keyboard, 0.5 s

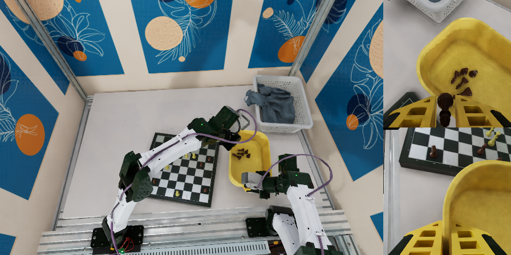R 197 850 291, -71 67 22, 10 -22 97, 5. L 155 755 455, 54 76 36, 58 -2 -82, 13. Camera 954, -2 83 55, 100 2 0

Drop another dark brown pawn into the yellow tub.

R> x5 L> d25 f22 s6 e1 x13
